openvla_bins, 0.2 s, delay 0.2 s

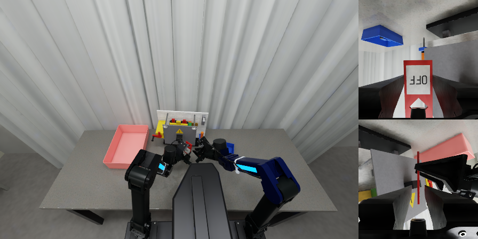R 96 187 892, -70 -3 72, -66 40 -63, 21. L 50 198 939, 62 -20 76, -74 -48 48, 46. Camera 996, -1 -70 -72

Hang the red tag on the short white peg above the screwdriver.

123 128 133 128 128 128 61 128 128 128 128 128 128 122
